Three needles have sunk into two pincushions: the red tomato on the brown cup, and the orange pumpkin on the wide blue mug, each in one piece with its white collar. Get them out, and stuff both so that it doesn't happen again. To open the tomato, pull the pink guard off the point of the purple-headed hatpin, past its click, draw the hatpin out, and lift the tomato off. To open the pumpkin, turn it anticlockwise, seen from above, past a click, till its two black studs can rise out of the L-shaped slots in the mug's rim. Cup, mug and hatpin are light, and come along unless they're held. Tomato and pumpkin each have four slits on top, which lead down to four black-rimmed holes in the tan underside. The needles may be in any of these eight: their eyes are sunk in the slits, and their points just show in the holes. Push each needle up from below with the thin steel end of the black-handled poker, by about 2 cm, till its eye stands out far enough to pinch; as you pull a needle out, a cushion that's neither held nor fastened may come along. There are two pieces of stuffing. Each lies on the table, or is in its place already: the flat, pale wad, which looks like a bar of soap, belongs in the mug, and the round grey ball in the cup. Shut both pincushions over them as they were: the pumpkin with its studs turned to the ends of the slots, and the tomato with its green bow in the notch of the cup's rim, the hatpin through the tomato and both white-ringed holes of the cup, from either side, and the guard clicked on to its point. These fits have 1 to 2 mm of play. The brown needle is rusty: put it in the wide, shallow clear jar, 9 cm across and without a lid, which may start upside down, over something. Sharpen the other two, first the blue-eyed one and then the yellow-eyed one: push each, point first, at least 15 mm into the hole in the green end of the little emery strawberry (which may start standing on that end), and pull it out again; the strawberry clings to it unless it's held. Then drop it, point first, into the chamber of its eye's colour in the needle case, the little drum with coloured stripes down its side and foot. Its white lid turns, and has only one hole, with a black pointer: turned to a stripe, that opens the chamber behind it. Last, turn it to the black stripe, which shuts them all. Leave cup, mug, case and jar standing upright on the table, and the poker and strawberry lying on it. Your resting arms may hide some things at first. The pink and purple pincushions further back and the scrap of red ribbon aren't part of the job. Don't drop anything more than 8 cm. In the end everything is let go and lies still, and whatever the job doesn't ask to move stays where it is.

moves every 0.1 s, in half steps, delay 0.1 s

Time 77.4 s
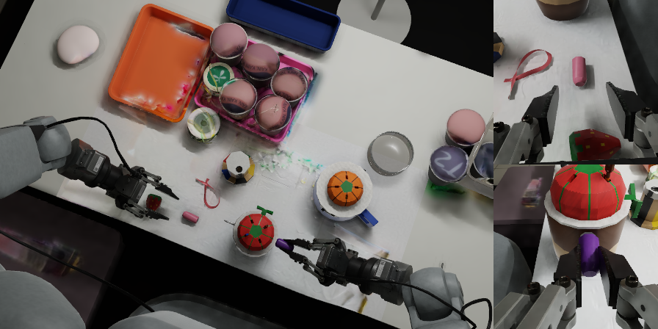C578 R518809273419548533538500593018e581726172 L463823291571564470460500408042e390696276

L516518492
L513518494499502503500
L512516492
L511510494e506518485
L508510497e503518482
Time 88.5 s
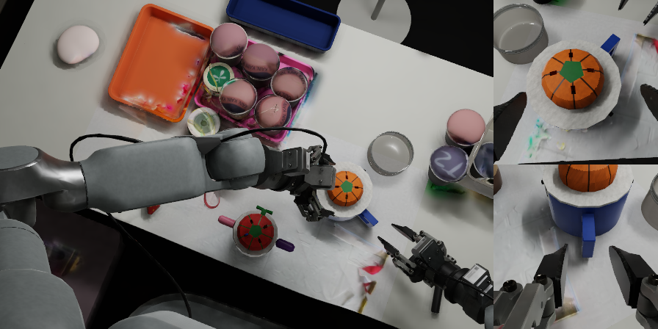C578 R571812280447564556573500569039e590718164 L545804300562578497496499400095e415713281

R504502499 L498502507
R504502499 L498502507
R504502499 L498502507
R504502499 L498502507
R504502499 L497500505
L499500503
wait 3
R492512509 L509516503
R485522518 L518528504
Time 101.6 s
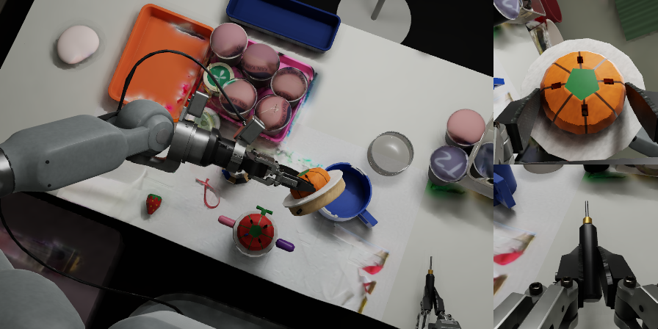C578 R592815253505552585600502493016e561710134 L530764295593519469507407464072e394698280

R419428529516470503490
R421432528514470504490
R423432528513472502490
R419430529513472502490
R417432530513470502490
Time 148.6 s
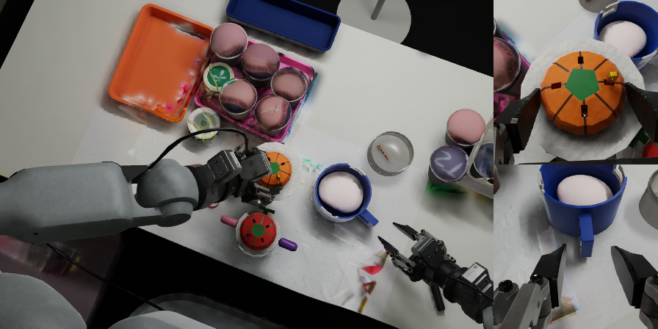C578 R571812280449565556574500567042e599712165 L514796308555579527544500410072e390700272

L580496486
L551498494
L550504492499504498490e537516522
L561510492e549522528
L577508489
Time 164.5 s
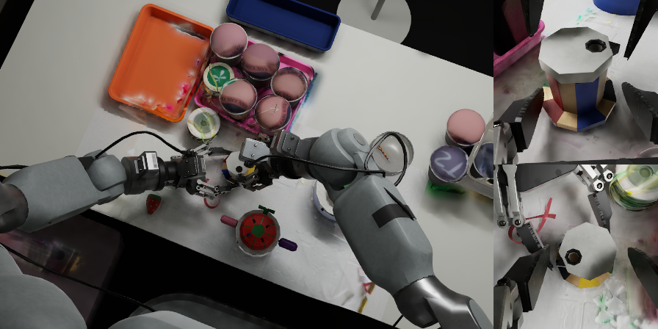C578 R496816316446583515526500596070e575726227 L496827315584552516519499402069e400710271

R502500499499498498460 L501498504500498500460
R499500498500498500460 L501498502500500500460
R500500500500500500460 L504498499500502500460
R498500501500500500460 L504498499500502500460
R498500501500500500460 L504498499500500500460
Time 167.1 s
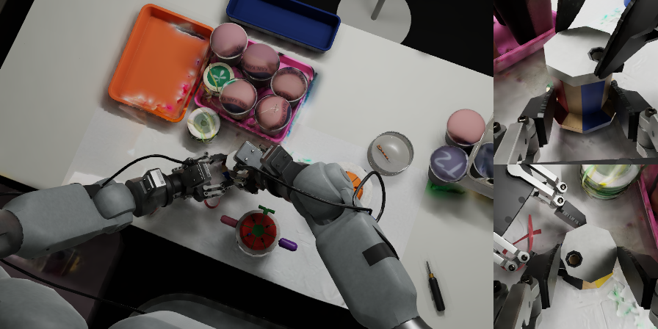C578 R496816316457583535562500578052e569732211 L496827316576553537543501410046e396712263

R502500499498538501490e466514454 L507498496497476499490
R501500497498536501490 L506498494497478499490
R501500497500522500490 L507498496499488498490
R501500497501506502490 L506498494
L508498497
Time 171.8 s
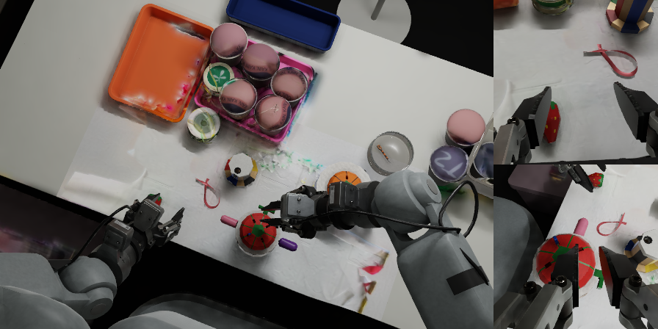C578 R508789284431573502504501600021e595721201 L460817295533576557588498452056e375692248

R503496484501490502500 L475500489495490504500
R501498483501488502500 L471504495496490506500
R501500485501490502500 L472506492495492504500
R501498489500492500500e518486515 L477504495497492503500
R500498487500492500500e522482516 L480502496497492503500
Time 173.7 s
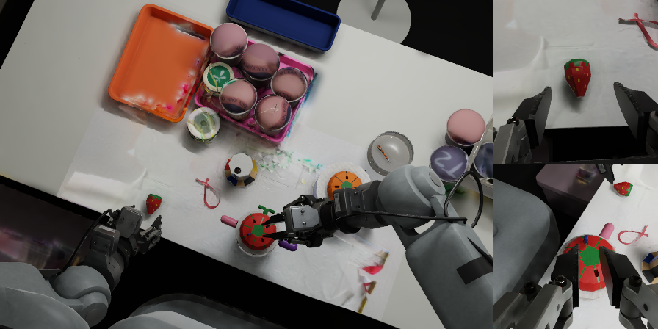C578 R509788277430571491488500599021e602716206 L449818290520582554594500466056e373689245

R477524493 L506526523
R481520494 L503522522501496502500
R484518497 L503520520501494502500
R484516495 L506516517
R488514496e499500509 L501514515
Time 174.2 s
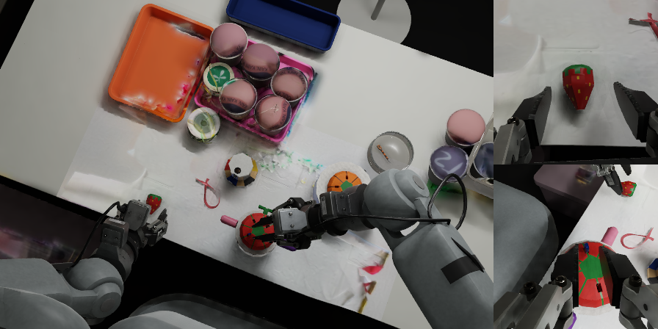C578 R504793277430571491488500599021e599719207 L451825294517582555596500471055e377696244

R489512497e501498508 L502512512500498500500
R491510499 L502512512
R489510499 L504512511
R489510497 L502512512
R492508496 L503506509
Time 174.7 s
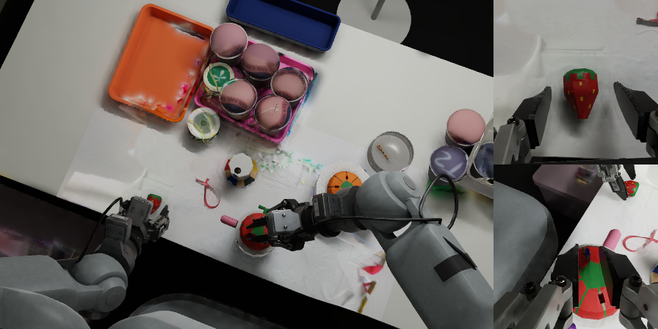C578 R501796277430571491488500599021e598719208 L451828297516582555596500472055e378699244

R497504497500498500479 L502502506500498500460
R498500501500498500479 L501500504500498500460
R498500501500500500489 L501500504502500499460
L501500504502500499471
L501500502500500500471
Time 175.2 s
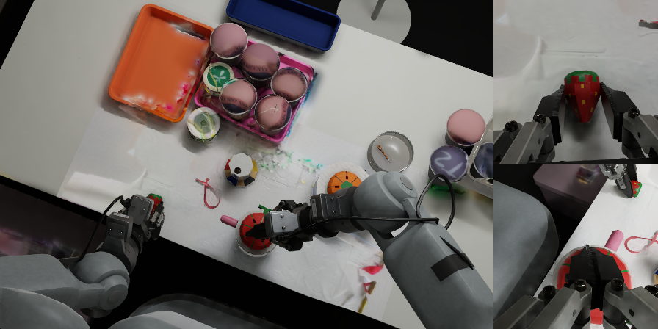C578 R501796276430571491488501599004e597719209 L451828297515582555596500473030e379699244

L502500499500500500471
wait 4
R500488500 L511474501503506497490
R500476500 L521450499504512494490
R498468501 L535446497508518491490
R497466503 L547450495509520489490
R499468503 L548458492509522489490
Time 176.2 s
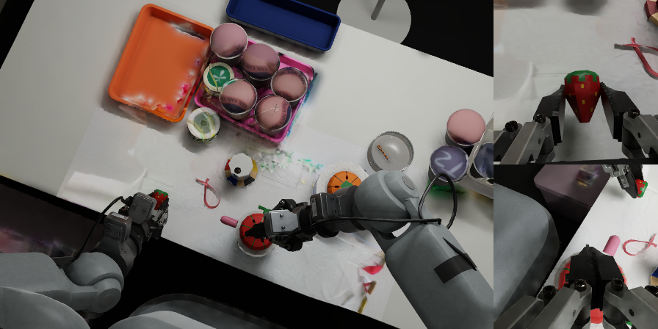C578 R500792276430571491488501599004e598718208 L456819298524578557593497464030e376695246

R499468503 L549458494511522488490
R504466505497504505498 L549460494509522489490
R507462508492510509498 L551460494509522489490
R520464516486520515498 L552460498511522488490
R525462519484526520498 L554462497511522488490e497496497
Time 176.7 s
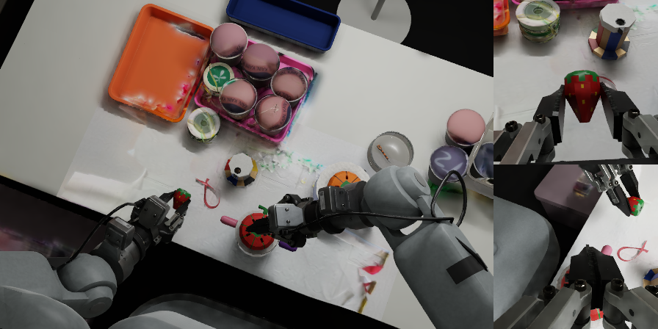C578 R501783278426567492493504600004e600717207 L470809297544569558584492446030e374691248

R537472523482528521498 L552462498511522490490e499498496
R536472526480528521498 L551462500511520490490
R538474525480528521498 L552462499511520488490
R540476525482528521498e512492473 L553460501511522488490
R540478525481528519498e511492475 L552462499511522490490
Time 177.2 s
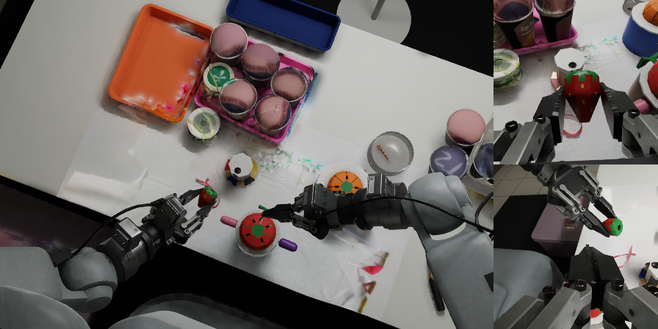C578 R507775283414551501513520597004e602717200 L482800296560559554572490431030e374691248

R540478527479528520498 L551462500511522490490
R539476529480528521498 L552462499511522488490
R543480528482528521498 L553464501511520488490
R541480528482528521498 L553466501511520490490
R540480527480528521498 L554464499511522490490
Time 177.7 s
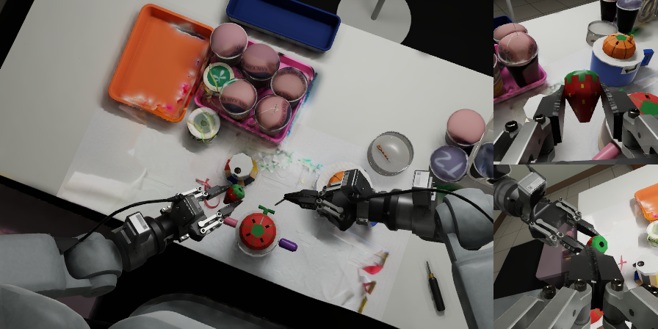C578 R518767291408534518532542585004e602716193 L498789296577546545554492416030e375692251

R535482524483526518498 L556460503511522488490
R532486521486522515498 L556462503511522488490
R525488517488518515498 L549466503511520490490
R516494509492510509498 L528480503506512494490e508512497
R509498508494508506498 L522484503504510494490e507512496
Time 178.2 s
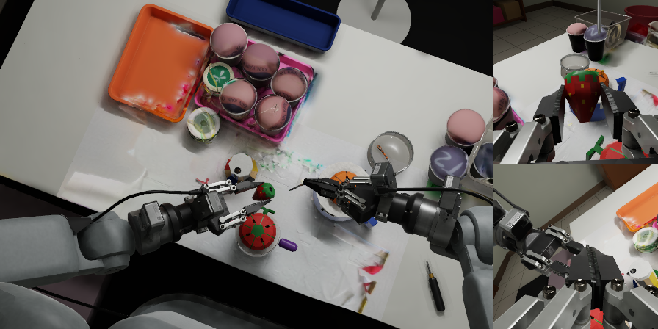C578 R525763297408523532540558571004e601717187 L511779295588534533537495407030e378695254

R508496512494510506498 L522484503505510496490
R508496510494508506498 L523484505507508496490
R506494506496506506498 L521484506505508496490
R506496506497506505498 L516490503503506497490
R504498505497506505498 L512490504503504497490
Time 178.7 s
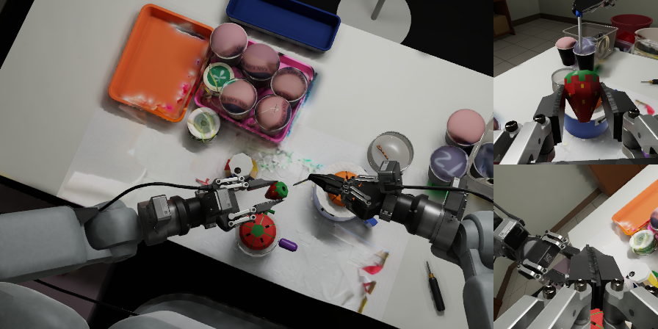C578 R527762299409521537541563566004e600718185 L516776295592529528530498404030e380697254

R504498505497504505498 L513492500503506497490
R504498505497504503498 L511492503503506497490
R504498505497504503498 L511492503
R503498503497504505498 L509494501502504499490
L506496500
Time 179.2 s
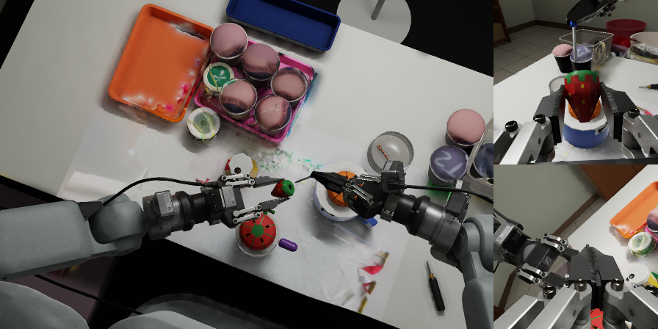C578 R528761300410519540542566563004e599718184 L519774295593527525526499403030e381698255

hold
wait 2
R497502497
R495504491
R494506489
R496502493
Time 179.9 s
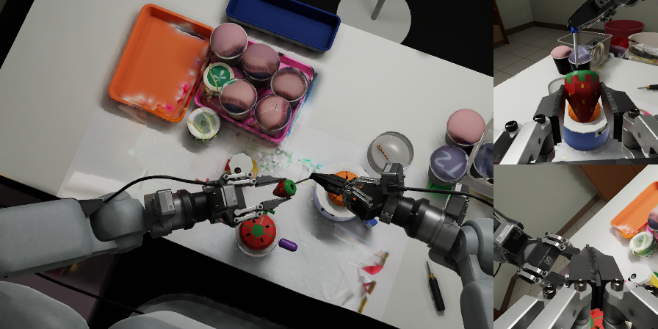C578 R528762299410518541541567562004e599719184 L520773296593526524525500403030e381698255

hold
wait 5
R500502500
R497504499
R495508497
R492508496
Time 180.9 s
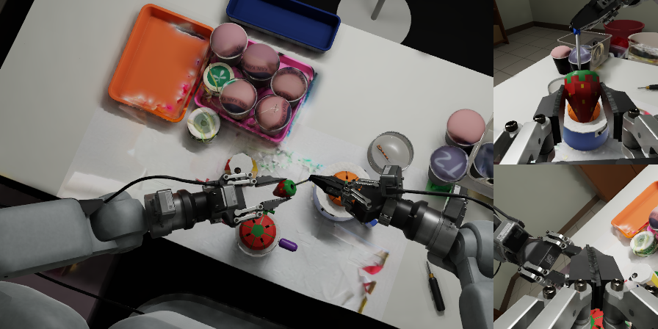C578 R528762299410518541541567562003e598719183 L520773296593526524525500403030e381698255

R489510497
R488510496
R491508497
R495506497
R496502499
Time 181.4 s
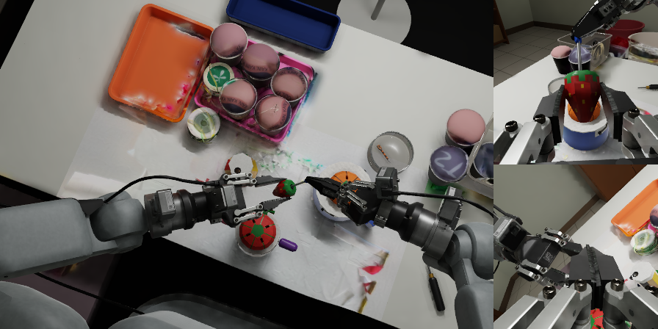C578 R526764298410518541542567562003e598719183 L520773296593526524525500403030e381698255

R497502499
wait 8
R496504499
R491508499
R491508499
R491508497
R489510497
R489508497
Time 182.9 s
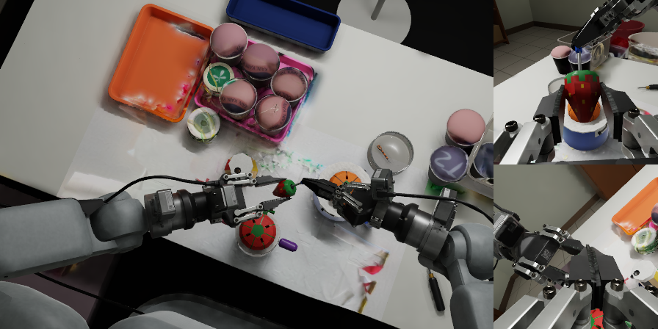C578 R524766298410518541541566562003e597720183 L520773296593526524525500403030e381698255

R494504500
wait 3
R509492503
R520482504
R530476507
R533474510
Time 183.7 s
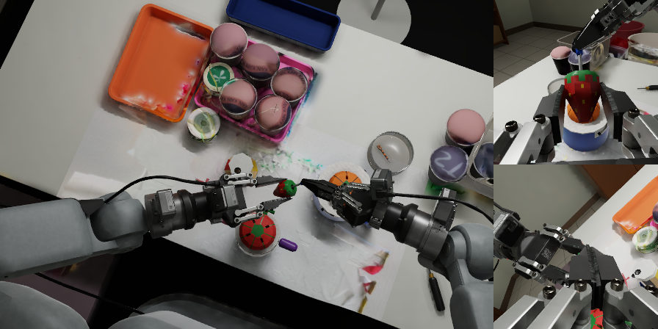C578 R525765298410518540541567562003e597720183 L520773295594526524525500403030e381698255

R526486515505496490498
R521498518509492482498
R508506516509490482498 L476518510498498507490
R499516511508492485498 L453536518496496514490
R494520508506492487498 L440546522494496519490
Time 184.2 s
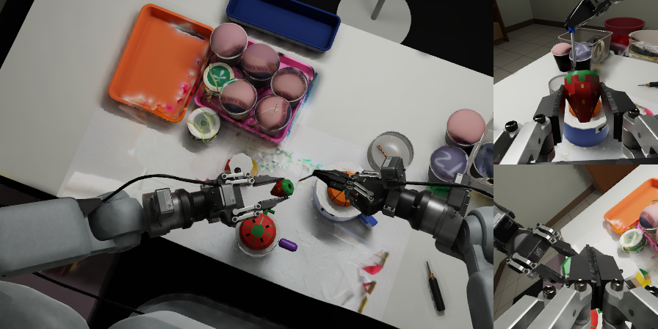C578 R529764301411526537545559568003e601717187 L517775297593529524525500403030e380697256

R496512506504496492498 L463528515495498510490
R494514506504496492498 L463526516497496509490
R487524506506494487498 L452536520496494514490
R482528510508492485498 L441544524496494518490
R489516506504496492498 L463526516497498511490
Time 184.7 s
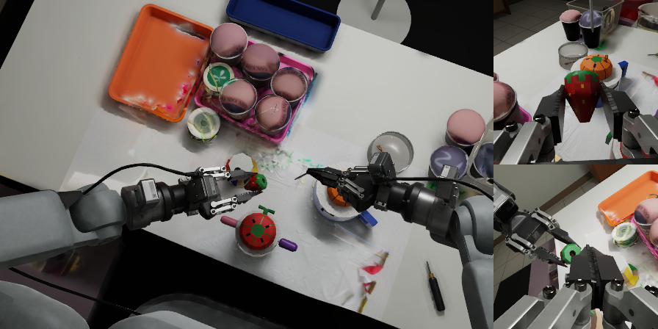C578 R527769303412533533546550573003e601718192 L505785301587542525529498404030e377692257

R491516505504496492498 L465526516497498509490e494494494
R487526504504494488498 L453536522496496514490e493492492
R479528507506492485498 L439546525495494516490
R489516504506496492498 L461526515495496510490
R489516504506496492498 L463528515496496512490
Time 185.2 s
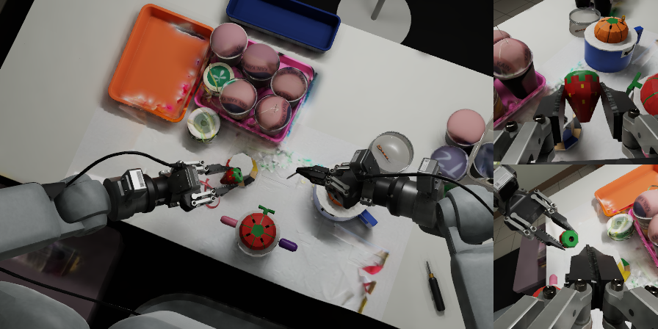C578 R523775304414540531547542578003e600719196 L494794305581552526531498405030e376690256

R486526503506494487498 L454536520496496514490
R478526505506492485498 L443542525495496516490
R489516504503496491498 L462528519497496511490
R489514504504496492498 L464526518497496511490
R486524503506494487498 L454538520496496514490
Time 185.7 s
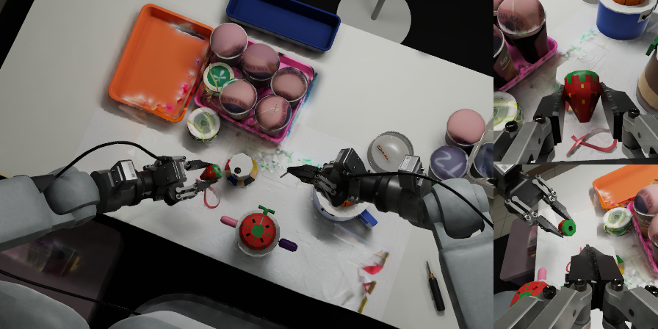C578 R519780305416547529547534582003e599719199 L484802308574562526534498406030e375688257

R478528505508492487498 L443544525495496516490
R486516503504494492498 L463528516497496511490
R488516502503496491498 L465528516497496511490
R487524504506494485498 L455540517494496515490
R476526504506492487498 L446546522495496516490
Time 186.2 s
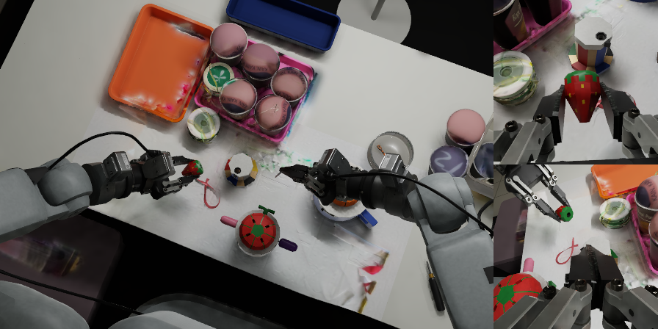C578 R516786306420554527546524586003e597720202 L473811312565572525537499407030e376688258

R486514503504496492498 L467528515497496509490
R486524503504494488498 L470534512497496509490e506516494
R480532504507492483498 L468544513496496512490
R474528504508492485498 L463544516496496514490
R482524502506492487498 L469534515497498511490
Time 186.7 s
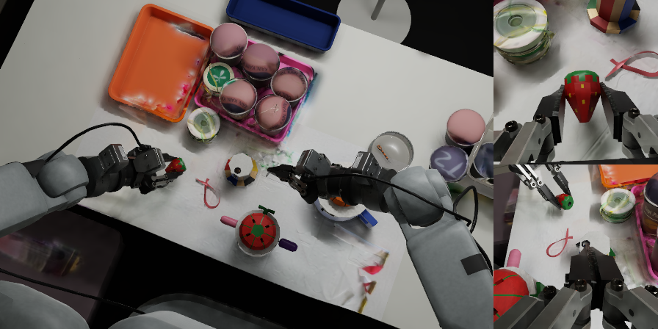C578 R511792307425561526543515589003e595721206 L464820315556579524540499408030e377691258

R484522501505494490498 L484522509
R486522503505494490498 L495516504
R488520502505494490498 L500512500
R491514503504496492498 L500510500
R492512501502498493498 L500508500
